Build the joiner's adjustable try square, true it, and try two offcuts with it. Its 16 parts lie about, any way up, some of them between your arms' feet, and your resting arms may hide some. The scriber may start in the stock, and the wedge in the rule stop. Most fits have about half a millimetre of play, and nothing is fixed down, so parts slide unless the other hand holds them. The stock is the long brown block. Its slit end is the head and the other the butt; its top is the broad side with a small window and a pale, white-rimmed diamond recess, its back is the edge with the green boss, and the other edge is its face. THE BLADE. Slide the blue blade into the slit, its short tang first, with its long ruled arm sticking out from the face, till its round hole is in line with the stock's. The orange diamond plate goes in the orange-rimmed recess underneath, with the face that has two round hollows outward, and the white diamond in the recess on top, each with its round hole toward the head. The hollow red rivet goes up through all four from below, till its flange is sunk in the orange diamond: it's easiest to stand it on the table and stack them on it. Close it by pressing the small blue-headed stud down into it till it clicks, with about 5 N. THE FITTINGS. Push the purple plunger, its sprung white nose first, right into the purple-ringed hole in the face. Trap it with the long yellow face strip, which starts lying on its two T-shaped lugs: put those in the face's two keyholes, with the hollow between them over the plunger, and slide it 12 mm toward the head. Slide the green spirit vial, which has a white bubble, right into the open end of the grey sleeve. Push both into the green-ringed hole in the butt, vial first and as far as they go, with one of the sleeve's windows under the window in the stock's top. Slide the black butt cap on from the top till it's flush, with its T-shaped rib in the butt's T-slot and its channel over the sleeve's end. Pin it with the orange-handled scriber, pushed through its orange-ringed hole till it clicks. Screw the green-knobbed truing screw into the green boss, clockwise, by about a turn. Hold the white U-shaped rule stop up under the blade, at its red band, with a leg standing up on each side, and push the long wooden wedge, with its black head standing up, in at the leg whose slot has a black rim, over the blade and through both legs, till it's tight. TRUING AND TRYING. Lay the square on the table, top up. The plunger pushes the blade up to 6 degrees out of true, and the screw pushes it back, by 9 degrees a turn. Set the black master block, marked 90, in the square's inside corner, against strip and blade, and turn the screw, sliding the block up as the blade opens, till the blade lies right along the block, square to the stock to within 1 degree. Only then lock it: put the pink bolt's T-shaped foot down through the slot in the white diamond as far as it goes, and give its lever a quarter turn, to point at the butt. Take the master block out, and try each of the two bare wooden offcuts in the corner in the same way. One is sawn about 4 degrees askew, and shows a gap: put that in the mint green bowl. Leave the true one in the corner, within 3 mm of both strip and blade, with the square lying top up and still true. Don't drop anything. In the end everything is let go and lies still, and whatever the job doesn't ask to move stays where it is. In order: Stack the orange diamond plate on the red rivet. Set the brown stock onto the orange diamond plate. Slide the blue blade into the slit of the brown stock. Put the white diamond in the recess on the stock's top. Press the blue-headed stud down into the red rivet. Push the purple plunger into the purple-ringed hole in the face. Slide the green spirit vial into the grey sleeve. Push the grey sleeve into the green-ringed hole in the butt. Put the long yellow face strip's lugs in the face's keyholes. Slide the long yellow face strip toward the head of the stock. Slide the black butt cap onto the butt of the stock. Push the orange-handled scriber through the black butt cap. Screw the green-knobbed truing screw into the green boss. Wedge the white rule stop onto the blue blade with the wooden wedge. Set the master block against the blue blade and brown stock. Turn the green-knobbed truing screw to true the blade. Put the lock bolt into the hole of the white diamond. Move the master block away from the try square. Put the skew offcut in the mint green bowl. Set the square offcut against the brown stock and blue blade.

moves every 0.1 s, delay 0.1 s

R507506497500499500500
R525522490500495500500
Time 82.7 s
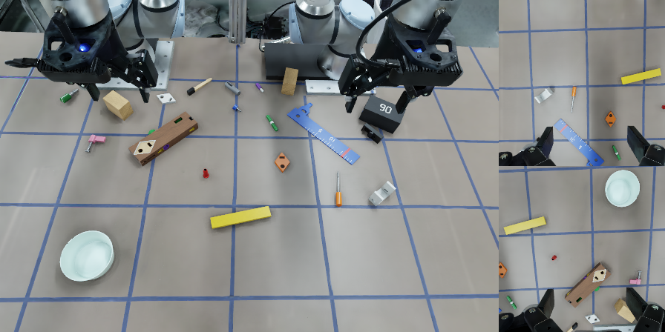C560 R445612349501600503400501501087 L559608341502600492400502500088

R554547482500490500500
R589578478499483500500
R579570482499485500500
R606593489499481500500
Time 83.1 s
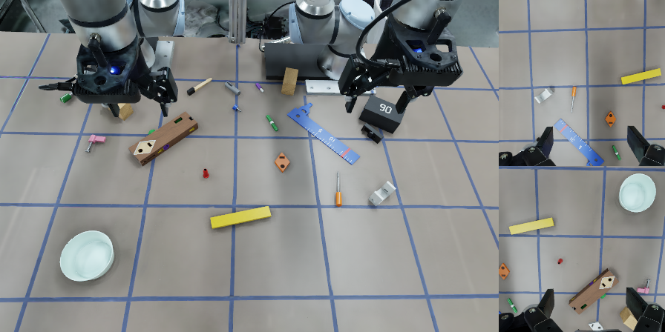C560 R455621345500600502400501494087 L559608341502600492400502500088

R581572495499486500500
R608595507499481500500
R584574509500486500500
R609599525499481500500
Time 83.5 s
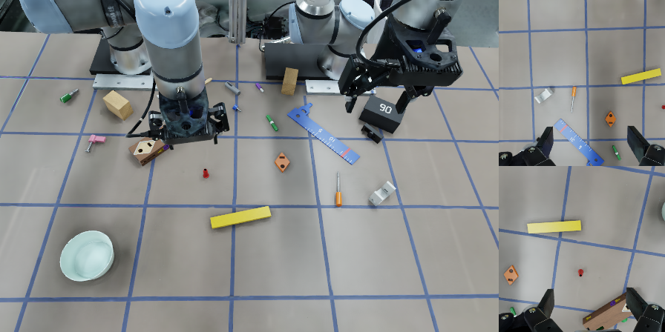C560 R478641343500600502402500480087 L559608341502600492400502500088

R584578523500485500500
R604600541499481500500
R579577535500486500500
R592593552499483500500
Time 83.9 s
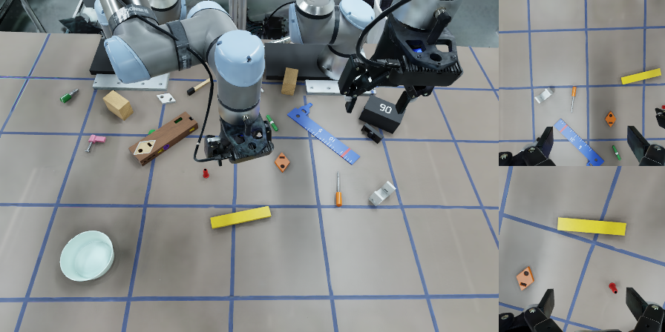C560 R501662348500600501406500466087 L559608341502600492400502500088

R568571543499487500500
R574581556499485500500
R569580560499485500500
R559569555500487500500
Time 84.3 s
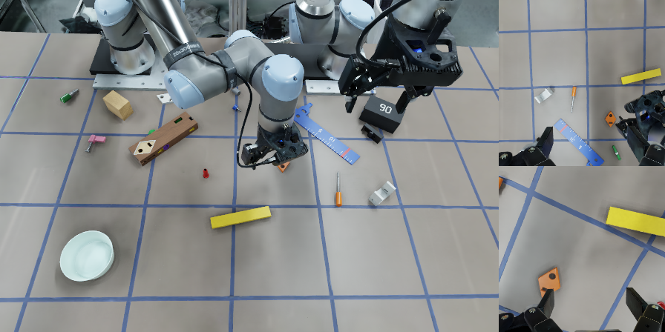C560 R523683360500600500412500453087 L559608341502600492400502500088

R542551542500491500500
R525532527500494500500
R513517515
R506509508
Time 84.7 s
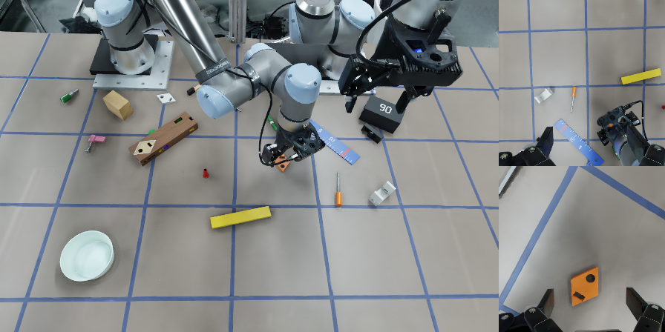C560 R533695370500600500415500447087 L559608341502600492400502500088

R502505504
R501503502
hold
hold
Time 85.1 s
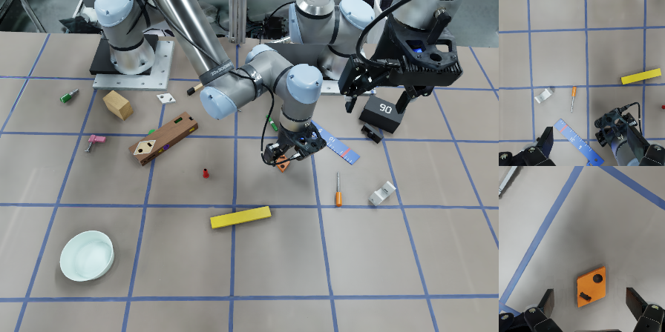C560 R533696371500600500416500446087 L559608341502600492400502500088

hold
hold
hold
R499501499500501500472
R498503499500501500472
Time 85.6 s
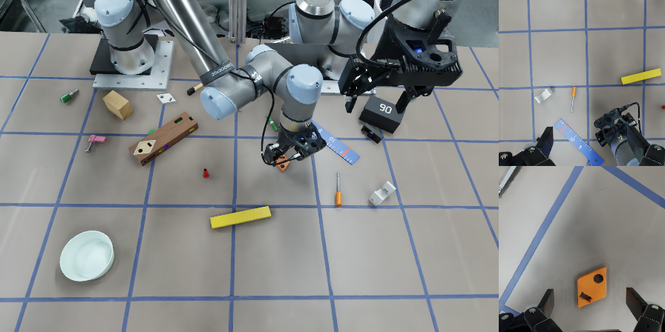C560 R533696371500600500416500446087 L559608341502600492400502500088

R498505499500501500472
R498506499
R498506499500500500487
R498506499
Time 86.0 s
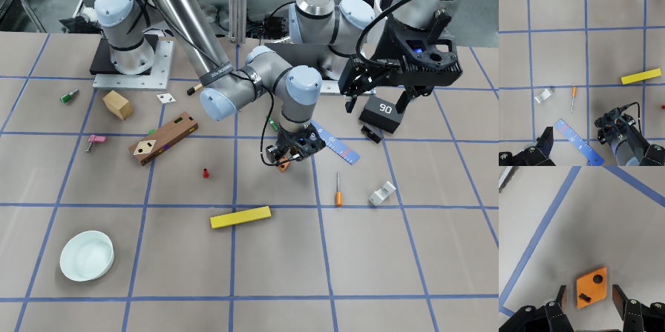C560 R533697371500600500416500446059 L559608341502600492400502500088

R498506499
R498505499
R499504499
R499504500
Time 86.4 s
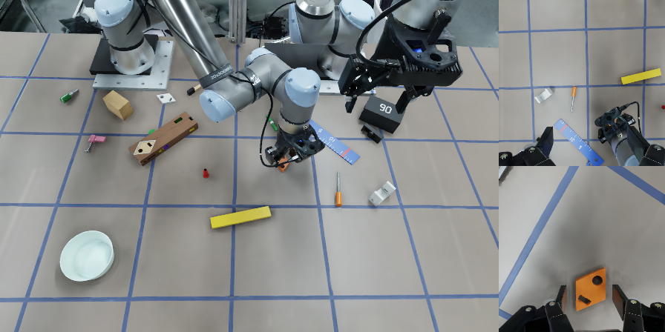C560 R533699371500600500416500446059 L559608341502600492400502500088

R499504500
R499504500
R500504499
R500504499
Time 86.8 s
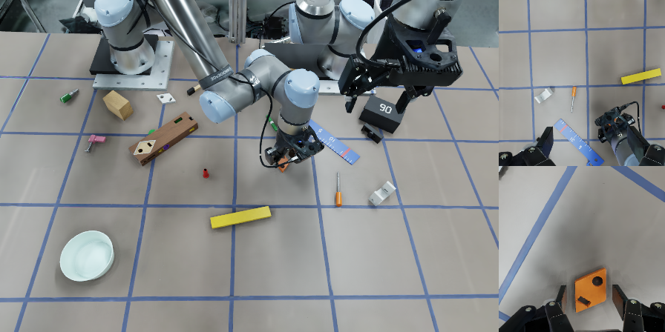C560 R533700371500600500416500446059 L559608341502600492400502500088

R500503499
R500503499
R500502499
R500502499
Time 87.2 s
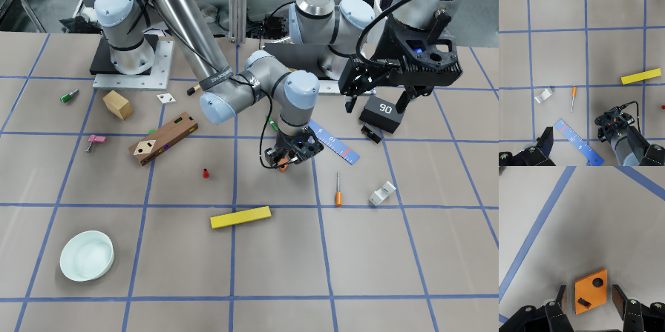C560 R533700371500600500416500446059 L559608341502600492400502500088

R499502500
hold
R499502500
hold
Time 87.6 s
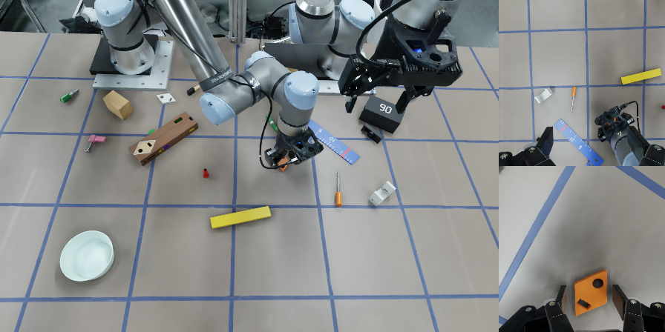C560 R533701371500600500416500446059 L559608341502600492400502500088

hold
R500501499
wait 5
R500500500
hold
R500501500
hold
R500502500
R500502501
R500502501
R500502501
R500502501
R500503501
R500500500
hold
R500499500
R500498501
R500497501
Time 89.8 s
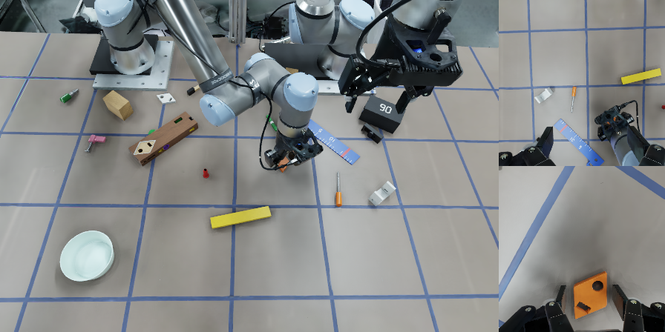C560 R533702370500600500416500446059 L559608341502600492400502500088

R500497501
R500497500
R500497500
R500497500
R501497500
R501497500
R501497500
R501498499
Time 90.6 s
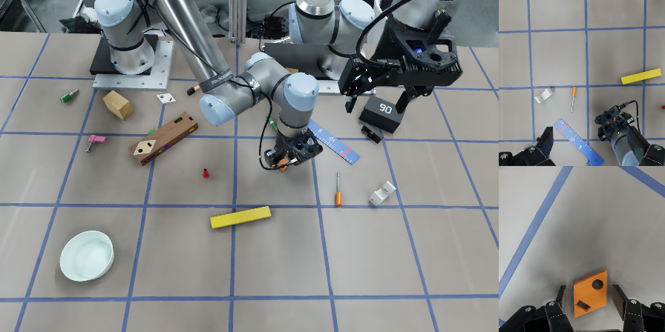C560 R532702371500600500416500446059 L559608341502600492400502500088

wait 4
R500499501
R499498501
hold
hold
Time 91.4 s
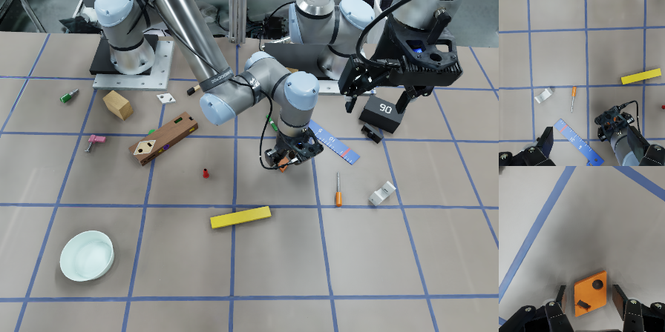C560 R533701370500600500416500446059 L559608341502600492400502500088

hold
hold
hold
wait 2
R500501500500500500460
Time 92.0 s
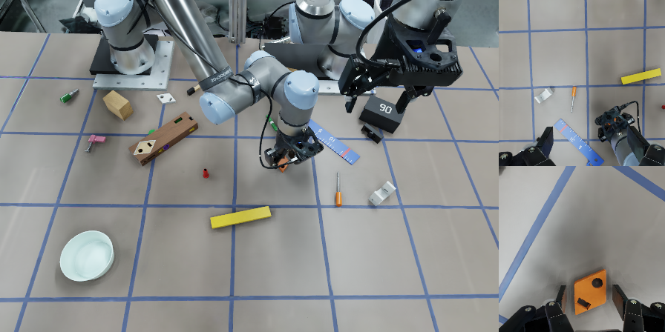C560 R533700371500600500416500446059 L559608341502600492400502500088

R500501500500500500460
R500500500500500500460
R501500500
R501500500500500500460
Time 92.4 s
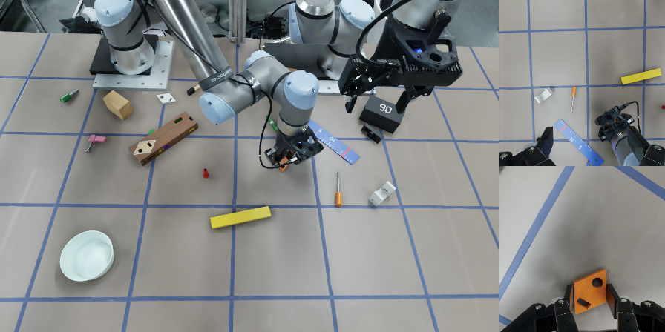C560 R532700371500600500416500446042 L559608341502600492400502500088

R501500500500500500460
R501500500500500500460
R501500500500500500460
hold
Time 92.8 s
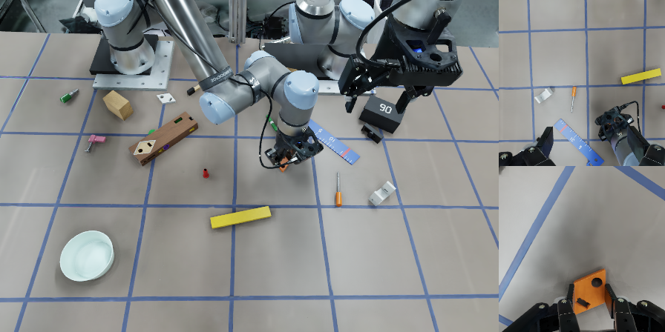C560 R533700371500600500416500446039 L559608341502600492400502500088

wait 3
R499481500
R499461500
R499441500
R500426499
R500440499
R500457500
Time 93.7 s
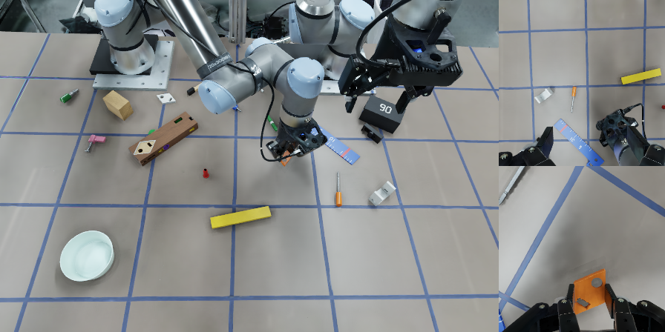C560 R533689371500600500416500446039 L559608341502600492400502500088

R500474500
R500486500
R500492500
R500495499
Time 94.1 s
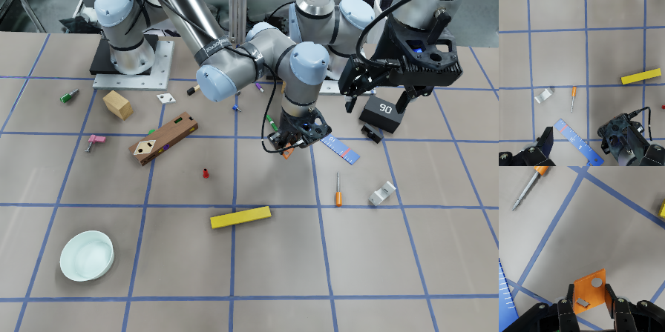C560 R532681371500600500416500446039 L559608341502600492400502500088

R500496499
R500498499
hold
hold
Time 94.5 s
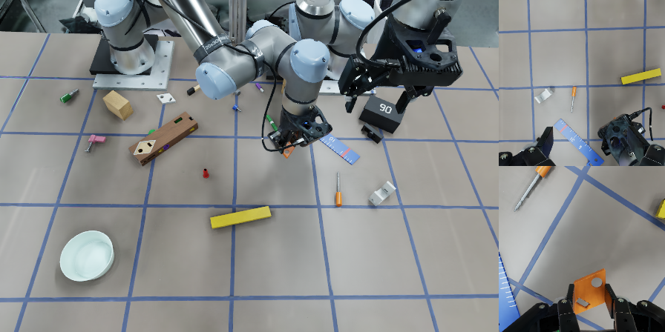C560 R533680371500600500416500446039 L559608341502600492400502500088

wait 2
R487503494
R454507482500499499490
R408513471
R365519466499498499490
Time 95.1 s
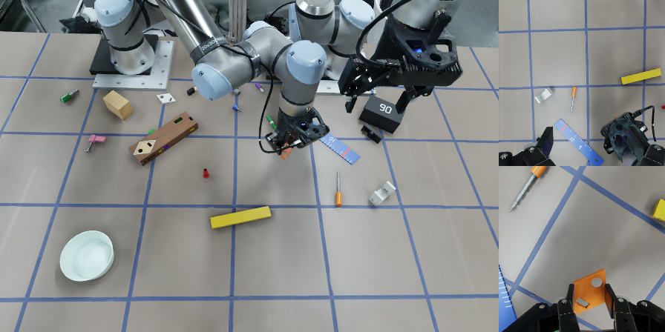C560 R529681369500600500416500446039 L559608341502600492400502500088

R382517474
R368519482
R373519494499499500490
R401515499
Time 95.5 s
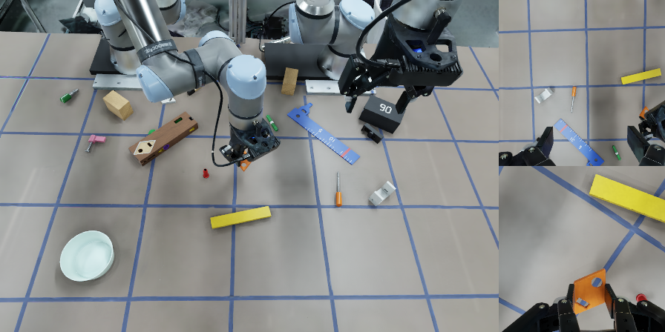C560 R495685361501600499417500445039 L559608341502600492400502500088

R420513504
R449509505
R470506504
R484503503
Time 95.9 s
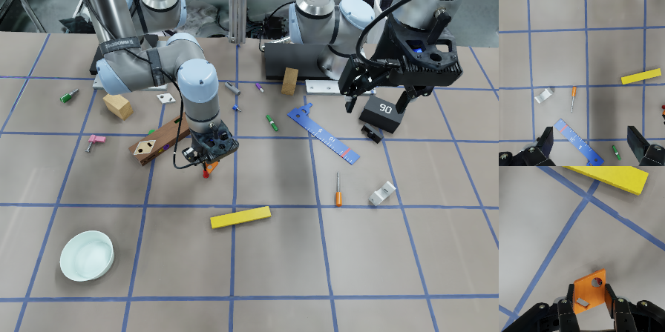C560 R477688362501600499417500444039 L559608341502600492400502500088

R492502502
R496501501
R498501501
hold
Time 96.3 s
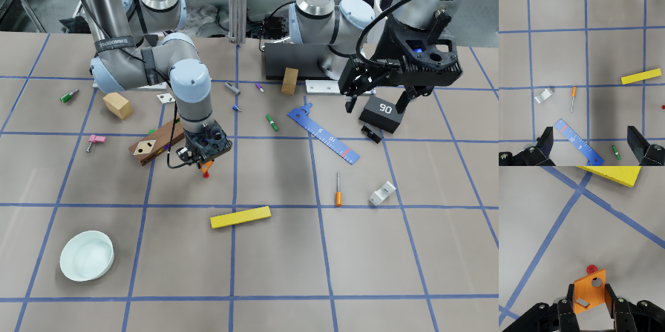C560 R475688362501600499417500444039 L559608341502600492400502500088

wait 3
R501501500
R501502500
R501503500
R501504500
R501505501
R501505501
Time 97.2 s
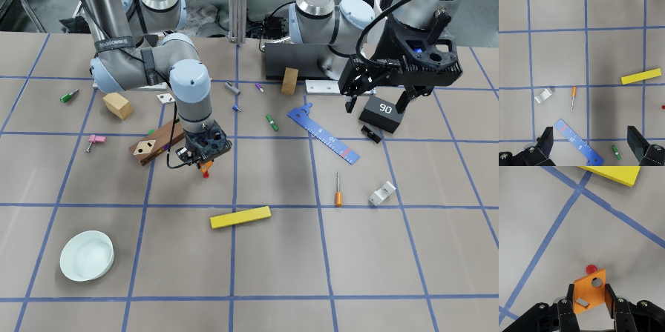C560 R475689362501600498417500444039 L559608341502600492400502500088

R501505501
R500505501
R500505500
R500505500
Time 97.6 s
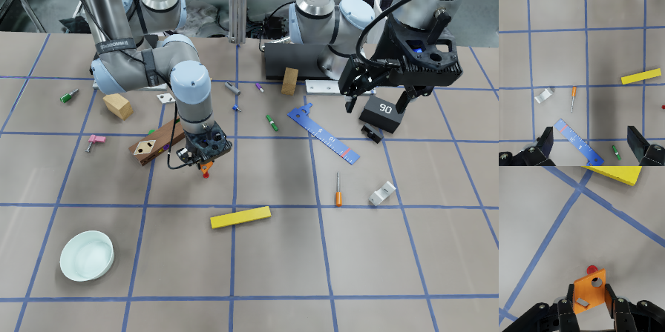C560 R475690362501600498417500444039 L559608341502600492400502500088

R500505500
R500505500
R500505501
R500506501
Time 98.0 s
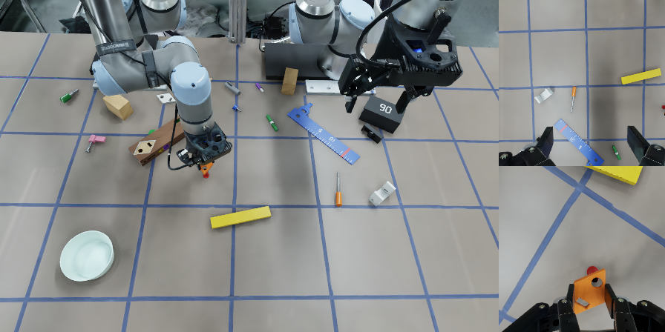C560 R475691362501600498417500444039 L559608341502600492400502500088

R500506501
R500506501
R500506500
R500505500
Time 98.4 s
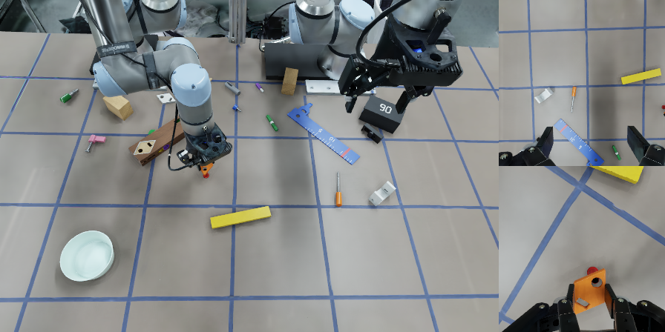C560 R475692362501600498417500444039 L559608341502600492400502500088

R500505500
R500505500
R500505501
R500505501
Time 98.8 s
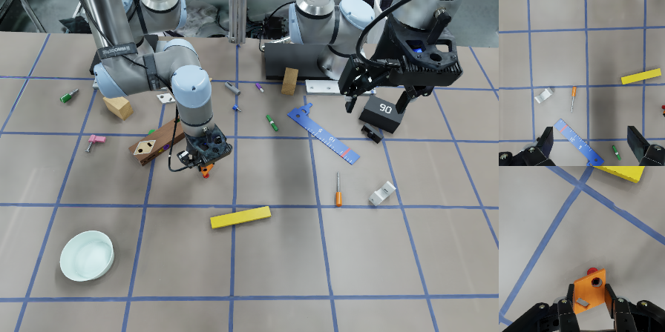C560 R475693362501600498417500444039 L559608341502600492400502500088

R500505501
R500505501
R500505501
R500505500
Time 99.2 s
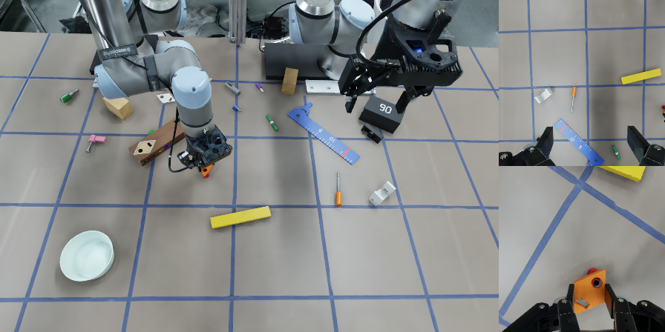C560 R475694362501600498417500444039 L559608341502600492400502500088

R500506500
R500506500
R500506501
R500505501
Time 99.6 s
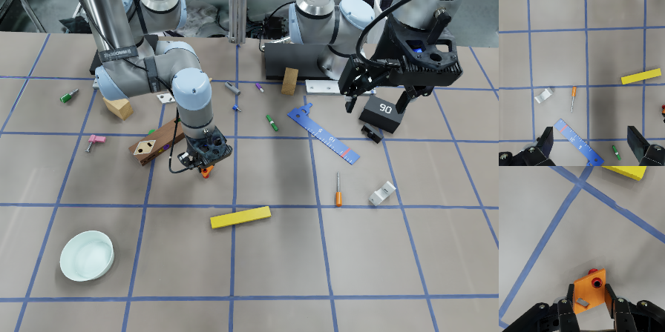C560 R475695362501600498417500444039 L559608341502600492400502500088

R500505501
R500505501
R500505500
R500505500
